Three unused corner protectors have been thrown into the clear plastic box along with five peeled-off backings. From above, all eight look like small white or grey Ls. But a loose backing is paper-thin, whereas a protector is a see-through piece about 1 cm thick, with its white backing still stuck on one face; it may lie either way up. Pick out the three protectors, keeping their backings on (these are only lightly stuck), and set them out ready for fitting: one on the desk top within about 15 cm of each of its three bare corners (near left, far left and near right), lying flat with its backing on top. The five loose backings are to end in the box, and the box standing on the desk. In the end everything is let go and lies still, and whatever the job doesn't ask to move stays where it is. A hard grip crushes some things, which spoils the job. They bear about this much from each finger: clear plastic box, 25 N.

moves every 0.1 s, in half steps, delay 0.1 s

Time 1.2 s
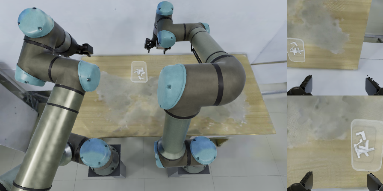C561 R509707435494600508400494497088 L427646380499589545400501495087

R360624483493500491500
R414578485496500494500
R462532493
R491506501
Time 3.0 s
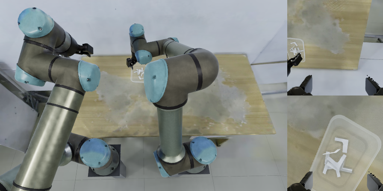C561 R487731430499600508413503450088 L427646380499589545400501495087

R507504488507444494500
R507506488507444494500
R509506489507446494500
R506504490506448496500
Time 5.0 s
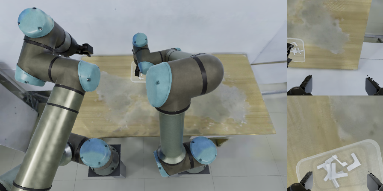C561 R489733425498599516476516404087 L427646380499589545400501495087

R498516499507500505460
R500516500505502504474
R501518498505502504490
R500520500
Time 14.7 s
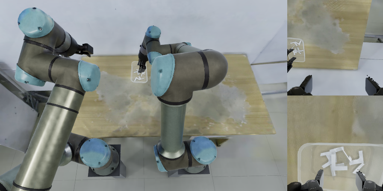C561 R488733428475597501508503400056 L427646380499589545400501495087

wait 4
R498512499502502501492
R494522500502502501492
R492530499502502501492
R492530499
R494522498
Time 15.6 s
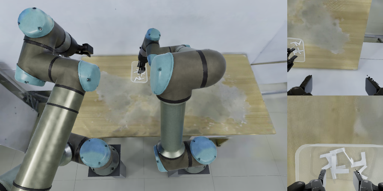C561 R487737428474597502507504400048 L427646380499589545400501495087

R495512496
R497506497
R496506499
R498508499
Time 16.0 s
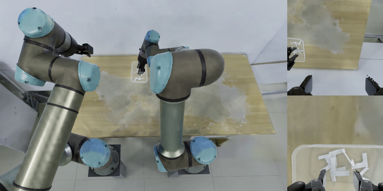C561 R486739428474597502507504400048 L427646380499589545400501495087

R496506499
R498506499
R497506497
R496508499
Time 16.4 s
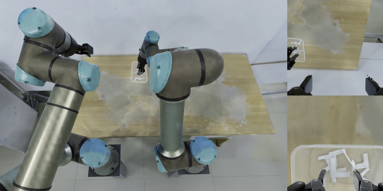C561 R486740428474597502507504400048 L427646380499589545400501495087

R496506499
R498508499
R498504499
R498506499
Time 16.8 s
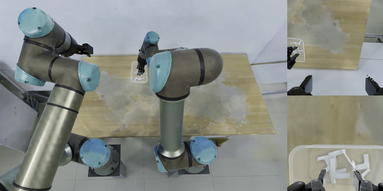C561 R486741428474597502507504400048 L427646380499589545400501495087

R497506497
R497506497
R499504497
R499502497501500498460
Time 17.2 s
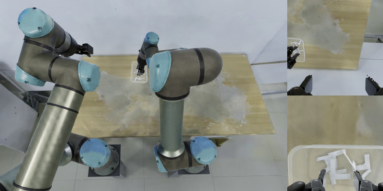C561 R486742428474597502507504400048 L427646380499589545400501495087

R498500499501500498460
R498500499500500500460
R500498500500500500468
R502500501500500500468
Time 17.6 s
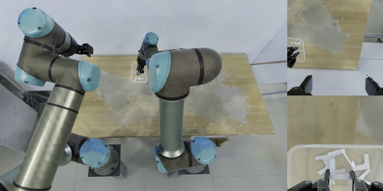C561 R485742428475597503507504400032 L427646380499589545400501495087

R502500501500500500468
hold
hold
hold
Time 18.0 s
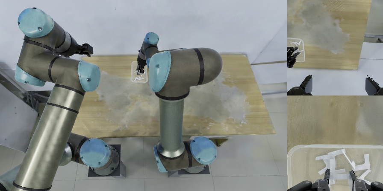C561 R485742428475597503507504400032 L427646380499589545400501495087

hold
R503490499
R504480500
R502470501
R501468503
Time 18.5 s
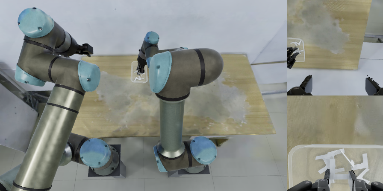C561 R486740428475597502507504400032 L427646380499589545400501495087

R499466502
R500466500
R499466502
R499466502
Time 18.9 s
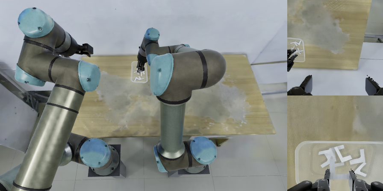C561 R486735428475597502507504400032 L427646380499589545400501495087

R499478502
R500490500
hold
hold
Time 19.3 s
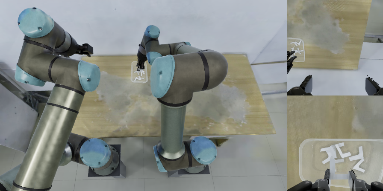C561 R486731428475597502507504400032 L427646380499589545400501495087

R511500504501502498490
R542502515501508498490
R590506528500516496490
R642508538499526493490
R687512539498534488490
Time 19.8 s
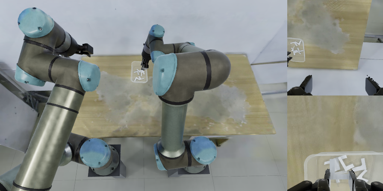C561 R496732431477597504500504400032 L427646380499589545400501495087

R727514531498540488490
R758516518496546488490
R784516496494550487490
R800516468493554484490
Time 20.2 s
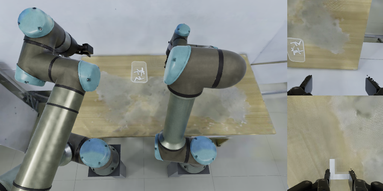C561 R539735436486599507475503403032 L427646380499589545400501495087

R807516434491558485490
R803516402489560485490
R689510427493538491490
R677510408493538491490
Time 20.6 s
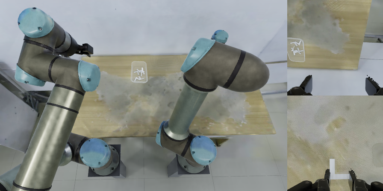C561 R593737424497600504443502418032 L427646380499589545400501495087

R691510379490544492490
R750512318485560490490
R713510308486556492490
R678510300486552492490
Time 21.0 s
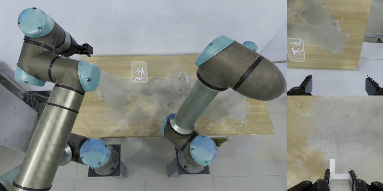C561 R630739399503600497421501439032 L427646380499589545400501495087

R646508304487548495490
R613506317487544495490
R585504336488538497490
R559504364490530498490
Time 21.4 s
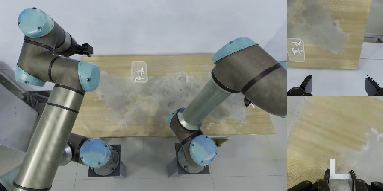C561 R656741364504599487406500465032 L427646380499589545400501495087

R539502397494522500490
R520502439496514500490
R509500473498506499490
R502500494
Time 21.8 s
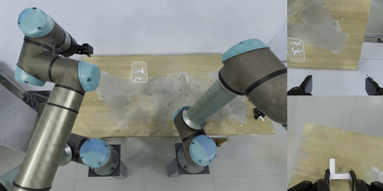C561 R663741347503598483403499478032 L427646380499589545400501495087

hold
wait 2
R500504500
R500508500
R500510500
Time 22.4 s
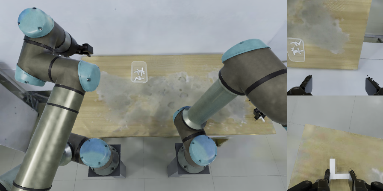C561 R664741347503598483402499478032 L427646380499589545400501495087

R498510499
R498508499
R498508499
R500508500
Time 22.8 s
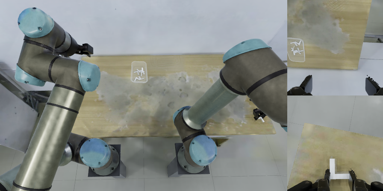C561 R664743347503598483402499478032 L427646380499589545400501495087

R498508499
R498508499
R498508499
R500508500
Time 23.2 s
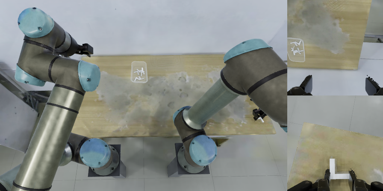C561 R664744347503598483402499478032 L427646380499589545400501495087

R498508499
R498508499
R498508499
R500506500
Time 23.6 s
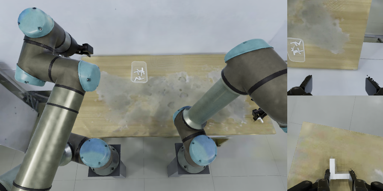C561 R664745347503598483402499478032 L427646380499589545400501495087

R500506500
R498506499
R500504500
hold
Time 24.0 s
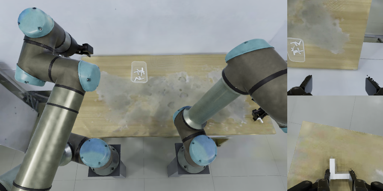C561 R664745347503598483402499478032 L427646380499589545400501495087

hold
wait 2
R500500500500500500524
R500500500500500500524
R500500500500500500524
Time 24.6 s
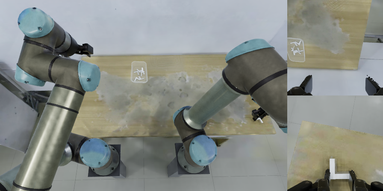C561 R663746347503598483402499478036 L427646380499589545400501495087

R500500500500500500515
hold
hold
hold
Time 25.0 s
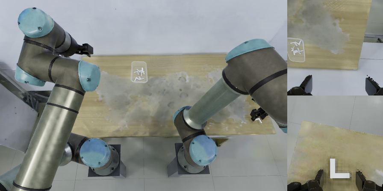C561 R663746347503598483402499478056 L427646380499589545400501495087

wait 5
R499490502
R499482504
R499472504
R499472502
R501470503
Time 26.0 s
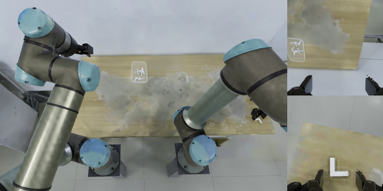C561 R663743347503598482402499478056 L427646380499589545400501495087

R501470503
R501480503
R500490500
hold
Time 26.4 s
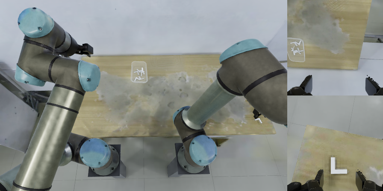C561 R663738347503598482402499478056 L427646380499589545400501495087

hold
R497498507500498500500
R491498529502492501500
R479498563502484501500
R466498596504476501500
R448498624504470501500
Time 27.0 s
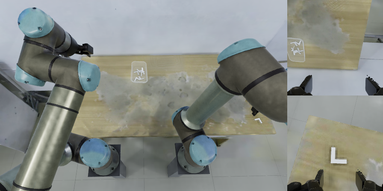C561 R661738354504599484404499472056 L427646380499589545400501495087

R428498648504462500500
R403498666504456500500
R376498679506450502500
R348496685505448504500
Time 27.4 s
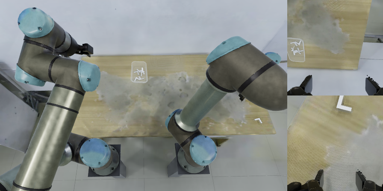C561 R647737382507599488414500449056 L427646380499589545400501495087

R318498683505444504500
R289498676505442504500
R263498661505440504500
R241496639505438504500
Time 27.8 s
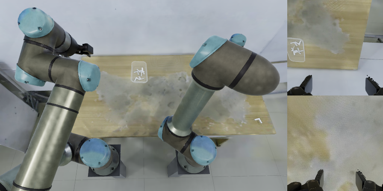C561 R612737415508600494437500422056 L427646380499589545400501495087

R226498614505438504500
R215498586504440506500
R211500558502442505500
R214498529501444507500
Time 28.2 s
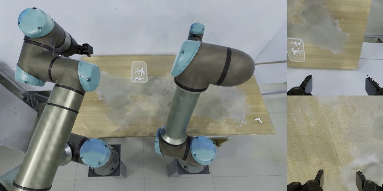C561 R562736435506600500472501404056 L427646380499589545400501495087

R229500505500448504500
R250500483500452504500
R276500468500458504500
R307500459500464504500
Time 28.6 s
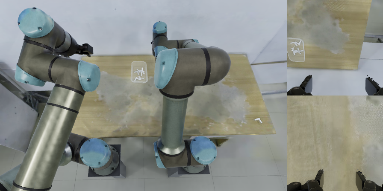C561 R513736436503600502504502400056 L427646380499589545400501495087

R344500459500470504500
R387502465499478502500
R432500477499486502500
R470500490
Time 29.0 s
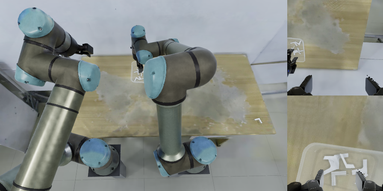C561 R486736429500600502522502402056 L427646380499589545400501495087

R493500497
hold
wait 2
R500514500500500500493
R497524501501498498493
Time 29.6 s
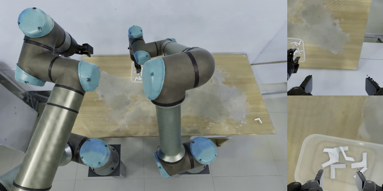C561 R484736428500600502523502403055 L427646380499589545400501495087

R497532501499498497494
R497528501
R499520502
R499510502
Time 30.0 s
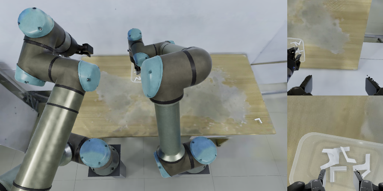C561 R484741429501600501524501403048 L427646380499589545400501495087

R502506501
R503506499
R501508498
R500508500
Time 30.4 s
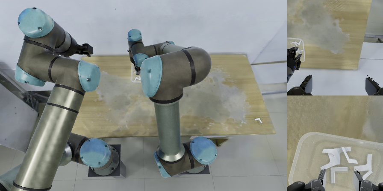C561 R484742429501600501524501403048 L427646380499589545400501495087

R502508501
R502508501
R502506501
R503508499
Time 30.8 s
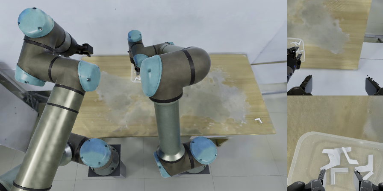C561 R484743429501600501524501403048 L427646380499589545400501495087

R501508498
R503508499
R502506501
R502506501
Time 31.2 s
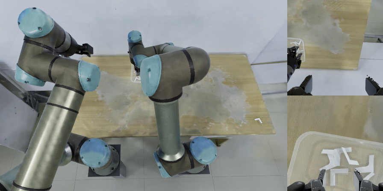C561 R484744429501600501524501403048 L427646380499589545400501495087

R502506501
hold
R502502501500500500460
R503500499500500500460
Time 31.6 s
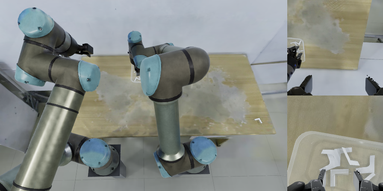C561 R484745429501600501524501403047 L427646380499589545400501495087

R501500498500500500460
R501500498500500500469
R500500500500500500469
R500500500500500500469
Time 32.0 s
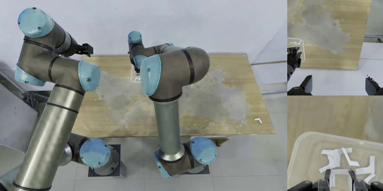C561 R484745429501600501524501403031 L427646380499589545400501495087

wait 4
R500492500
R500484500
R500474500
R499468502
R499466504
